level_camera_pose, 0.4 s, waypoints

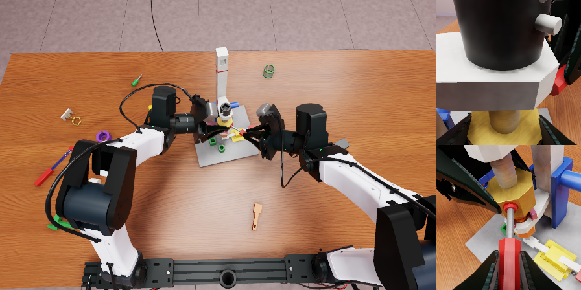R 90 654 298, -80 46 38, 54 27 80, 16. L 20 660 340, 95 26 18, 19 1 -98, 44. Camera 795, 1 93 38, 100 -1 0
R522664324420546538554527580016 L505665335595526518519501402044

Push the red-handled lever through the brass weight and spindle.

R522660325419543539552526581046 L504665337594527521521502402067
